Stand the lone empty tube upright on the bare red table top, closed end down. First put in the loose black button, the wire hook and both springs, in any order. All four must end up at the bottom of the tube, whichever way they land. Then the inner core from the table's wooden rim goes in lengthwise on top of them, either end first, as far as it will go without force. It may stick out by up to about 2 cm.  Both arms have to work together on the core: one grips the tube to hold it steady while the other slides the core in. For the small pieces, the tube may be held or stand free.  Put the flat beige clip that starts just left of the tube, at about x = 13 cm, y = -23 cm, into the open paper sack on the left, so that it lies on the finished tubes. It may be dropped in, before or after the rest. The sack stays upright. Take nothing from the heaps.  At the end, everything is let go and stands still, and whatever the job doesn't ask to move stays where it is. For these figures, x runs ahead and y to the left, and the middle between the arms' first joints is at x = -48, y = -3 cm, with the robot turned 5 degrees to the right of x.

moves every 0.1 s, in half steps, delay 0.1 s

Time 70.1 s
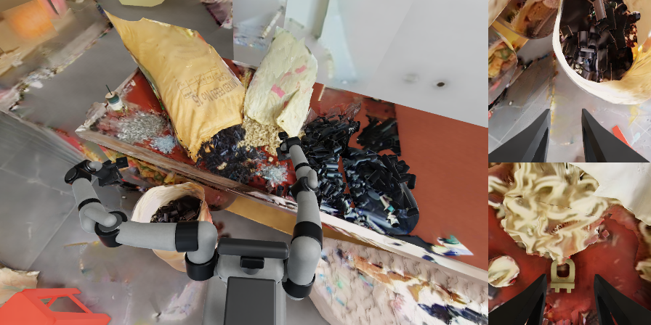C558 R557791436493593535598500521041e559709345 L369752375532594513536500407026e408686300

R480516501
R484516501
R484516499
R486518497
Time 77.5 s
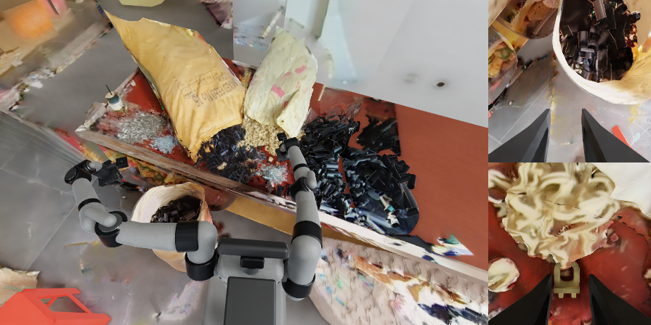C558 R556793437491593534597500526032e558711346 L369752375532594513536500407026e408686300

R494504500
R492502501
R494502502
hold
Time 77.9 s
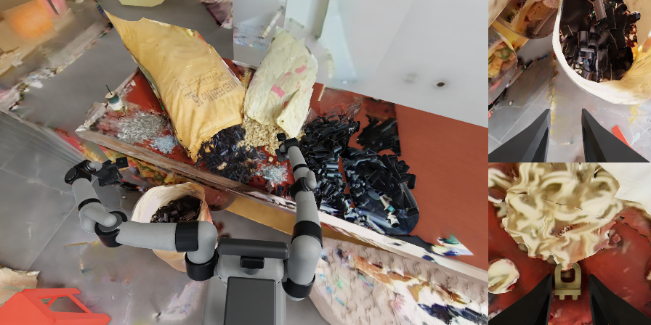C558 R555793437491593535596500526032e558711346 L369752375532594513536500407026e408686300

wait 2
R498500500500498500495
R498500500500498500495
R500500500500500500492
R500500500500500500492
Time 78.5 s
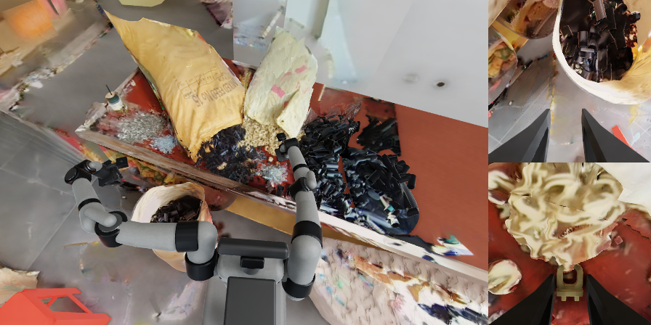C558 R555793437490593535596501527026e558711346 L369752375532594513536500407026e408686300

R500500500500500498492
R500500500500500498492
R500502500500500500495
R502502500500500500495
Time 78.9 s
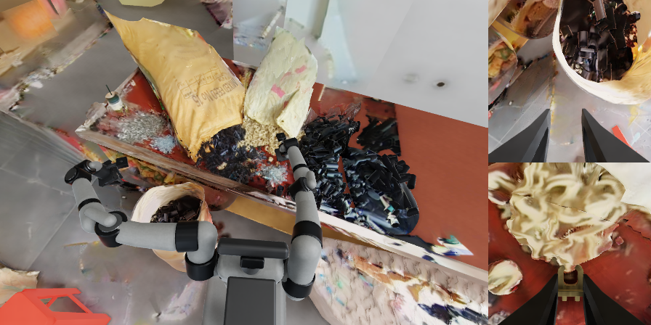C558 R555793437490593535596500527021e557711346 L369752375532594513536500407026e408686300

R504500500500500498506
hold
hold
hold
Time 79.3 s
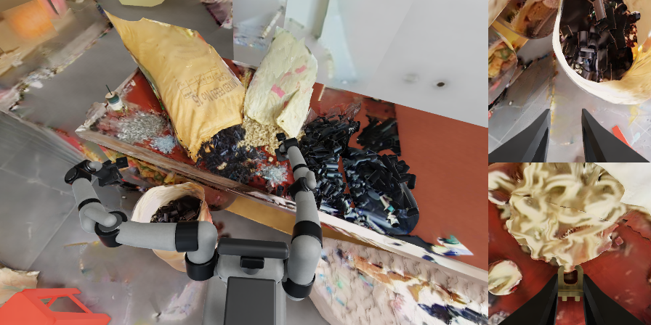C558 R555793437490593535596500527021e557710346 L369752375532594513536500407026e408686300

R500490500
R500480500
R502460502
R504444504
R479428489502498500500
R448424471502492502500
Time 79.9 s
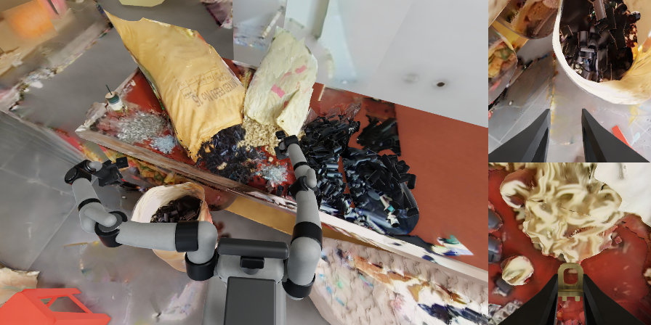C558 R552786436490593535596500528021e560707344 L369752375532594513536500407026e408686300

R419430455502488502500
R413436449504488502500
R408452442502486502500
R402460440502482502500
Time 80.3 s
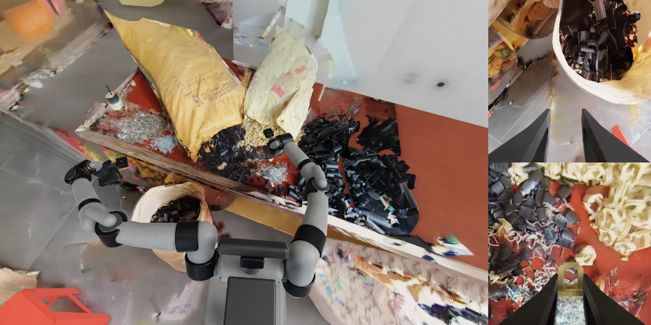C558 R534774428484592535593501537021e568702341 L369752375532594513536500407026e408686300

R398466442502480502500
R392464443504480504500e486458493
R388466443504478506500e472444494
R384464443506476504500
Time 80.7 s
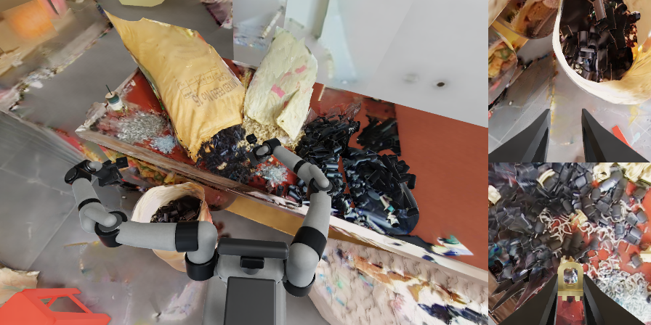C558 R514770415478592533587503549021e568698339 L369752375532594513536500407026e408686300

R374462444506474506500
R374474438504474506500
R380486435504474504500
R378488436504472504500e440472500
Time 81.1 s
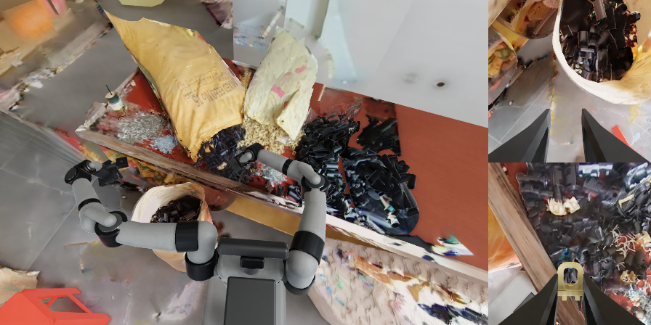C558 R487765402468589532575504566021e559691339 L369752375532594513536500407026e408686300

R374488434504472504500
R372490434504472506500
R375500432502472506500
R375506432502472506500e419486493
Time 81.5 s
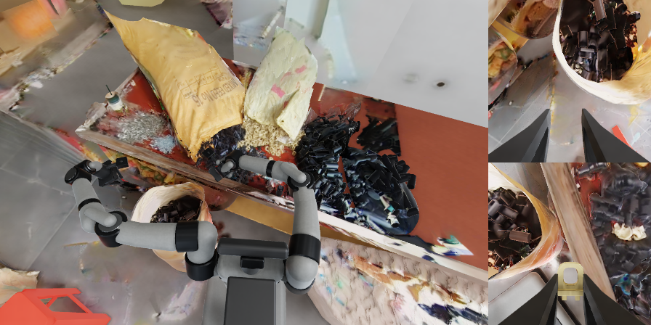C558 R463763389460588527561503579021e547689340 L369752375532594513536500407026e408686300

R376516434504472506500e409486488
R382518435504472504500
R378526434504472506500
R382540435504474504500
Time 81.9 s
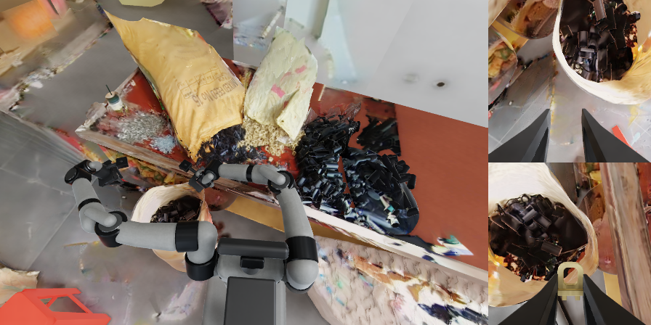C558 R439766378452585522546503589021e531690338 L369752375532594513536500407026e408686300

R390562435502474504500e404534476
R392570437502474504500e404544468
R410586446502476504500
R419596451500478506500
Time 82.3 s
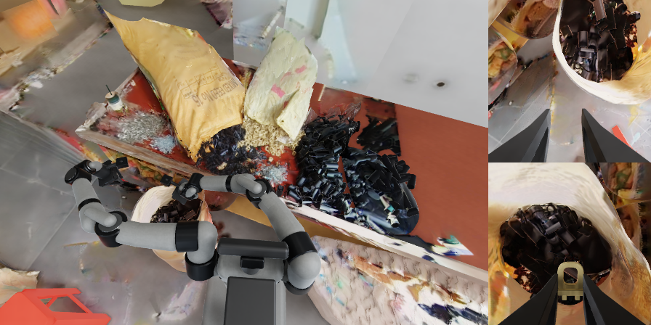C558 R420780368447583516531501595021e515700334 L369752375532594513536500407026e408686300

R450596463500482504500
R462578472498486504500
R483580479494490502500
R497592488494494502500
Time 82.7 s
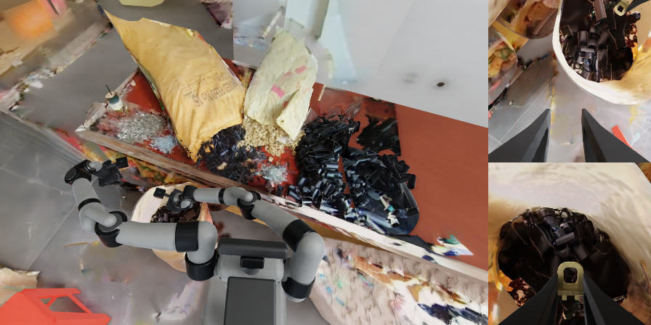C558 R412796365443582513519498598021e510718332 L369752375532594513536500407026e408686300

R503588488494494500500
R499572490494496500500
R501556490496498500500
R503546488496498500500
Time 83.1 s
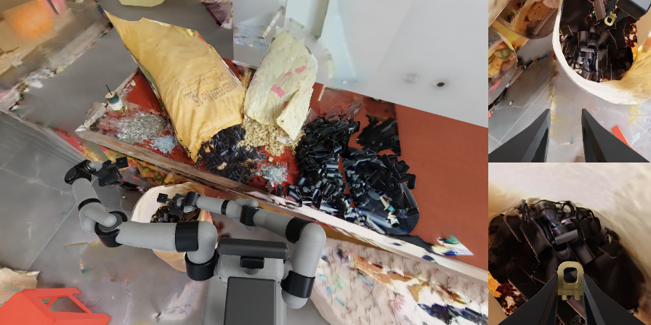C558 R412811364443582510517500599021e511734330 L369752375532594513536500407026e408686300

R502522494
R500508498
hold
hold
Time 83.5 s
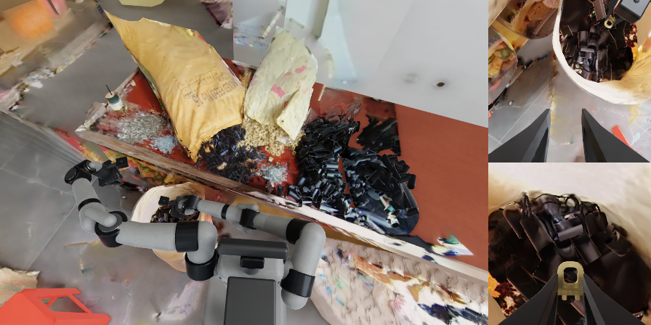C558 R413814364443582509515499599021e511738328 L369752375532594513536500407026e408686300

hold
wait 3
R500500500498500500519
R500500500498500500519
R500500500500500500514
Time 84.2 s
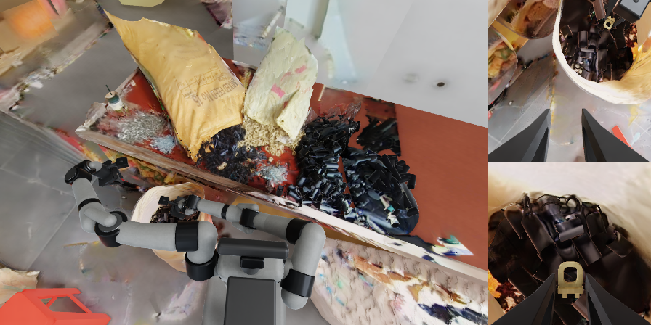C558 R412813364443581509515500599032e511738328 L369752375532594513536500407026e408686300

hold
hold
hold
hold
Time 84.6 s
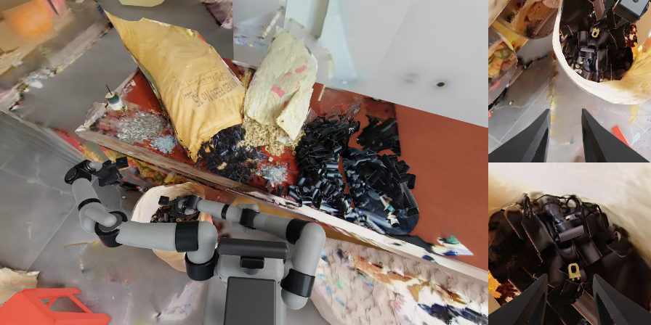C558 R412813364442581508515500599039e512738329 L369752375532594513536500407026e408686300

R506482500
R512464501
R522438505
R530426506
R535418508
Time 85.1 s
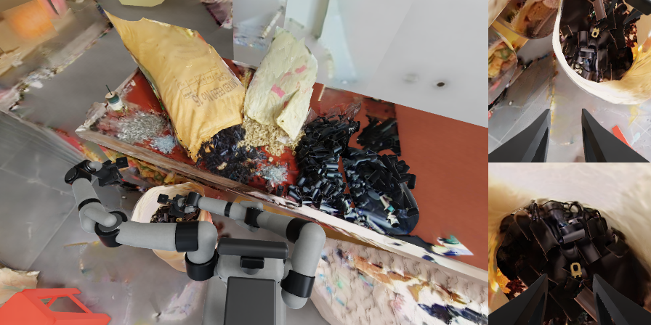C558 R414801362442581508514501599039e518739331 L369752375532594513536500407026e408686300

R535416510e539502518
R531436508e527506510
R522452507
R516484503
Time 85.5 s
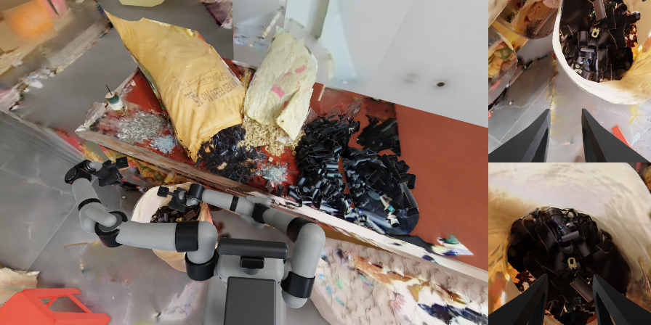C558 R419786363442581509515500599039e523739334 L369752375532594513536500407026e408686300

R510498505
R504504500
R504504500
R504502500
hold
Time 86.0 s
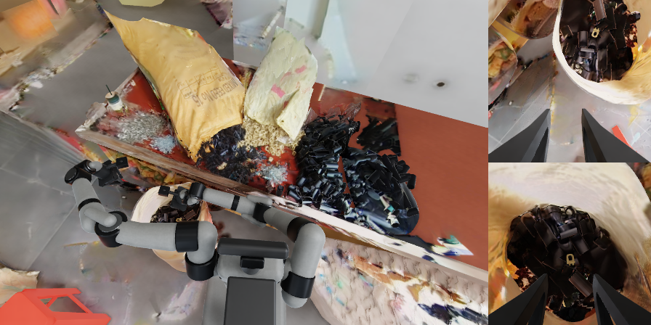C558 R420786364442581509515500599039e524739335 L369752375532594513536500407026e408686300

hold
hold
hold
hold
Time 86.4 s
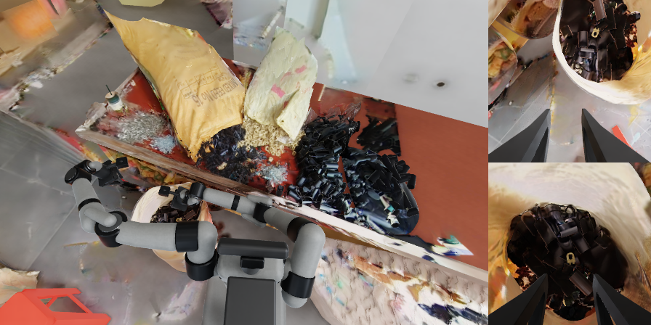C558 R420786364443581509515500599039e524739335 L369752375532594513536500407026e408686300

hold
hold
hold
hold
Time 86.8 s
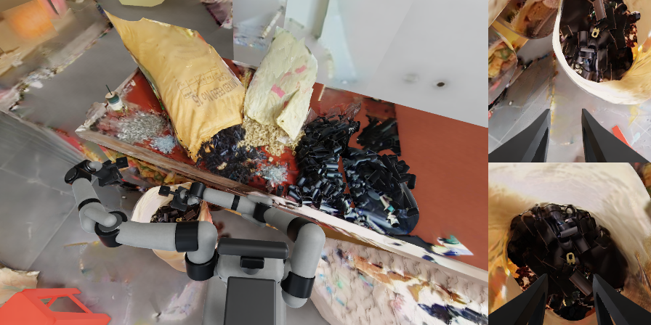C558 R420786364443581509515500599039e524739335 L369752375532594513536500407026e408686300

hold
hold
hold
hold
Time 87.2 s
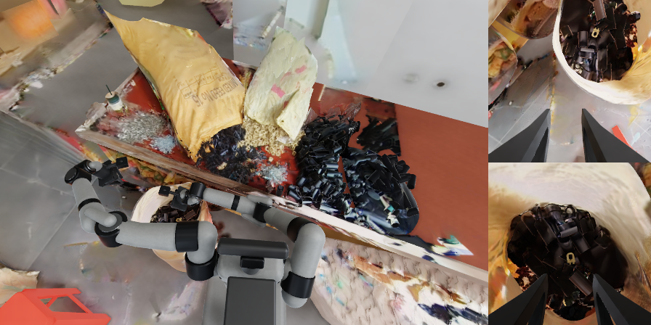C558 R420786364443581509515500599039e524739335 L369752375532594513536500407026e408686300

done
